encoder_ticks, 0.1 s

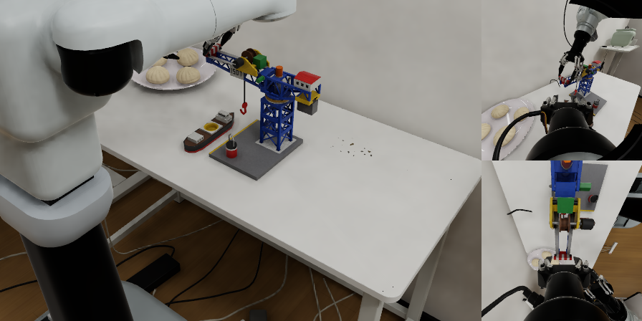R joints 29 80 -75 50 -130 26 56, 614 101 232, 0 49 -87, -100 -1 0, 73. L joints -3 -18 63 -110 -73 4 -2, 534 171 228, 66 -56 -50, -65 -76 0, 42. Camera -436 -816 919, 62 49 -61, 62 -79 0
2377,2955,1194,2615,574,2340,2689,73,2017,1845,2765,800,1220,2094,2030,42

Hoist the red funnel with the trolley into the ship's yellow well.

2386,2941,1197,2631,576,2345,2692,74,2017,1845,2765,800,1220,2094,2030,42
